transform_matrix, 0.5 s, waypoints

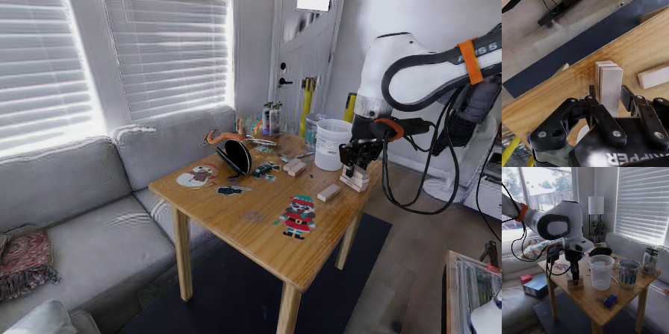R 423 -82 46, -1 -1 -100, 57 82 -1, 41. Camera 336 588 404, 48 -72 -50, -82 -57 2
matrix: -0.823 0.568 -0.009 0.423 0.568 0.823 -0.005 -0.082 0.004 -0.009 -1.000 0.046; gripper: 0.041

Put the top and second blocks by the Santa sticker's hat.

matrix: -0.825 0.565 0.002 0.423 0.565 0.825 -0.003 -0.082 -0.003 -0.002 -1.000 0.047; gripper: 0.000
